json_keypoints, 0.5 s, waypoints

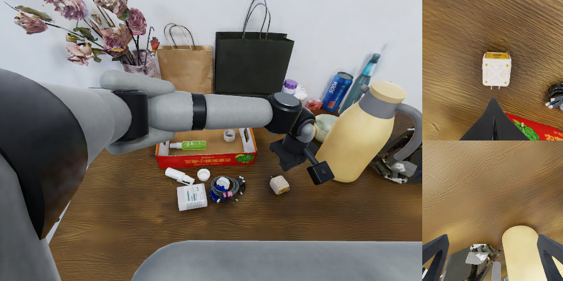R 250 -341 264, 0 0 -100, 50 87 0, 89. L 413 -150 90, 2 -1 -100, -42 91 -2, 0. Base. Camera 62 58 554, 70 0 -71, 0 -100 1
{"right": {"points": [250.4, -341.3, 384.2, 222.5, -388.5, 264.3, 277.2, -293.9, 264.1]}, "left": {"points": [410.8, -148.1, 210.2, 408.5, -140.6, 90.0, 416.9, -158.7, 90.4]}, "base": [0.0, 0.0, 0.000]}

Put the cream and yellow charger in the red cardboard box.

{"right": {"points": [250.5, -341.2, 384.1, 222.5, -388.5, 264.3, 277.2, -293.9, 264.0]}, "left": {"points": [409.5, -148.3, 209.7, 396.9, -118.3, 89.1, 425.9, -181.4, 90.4]}}
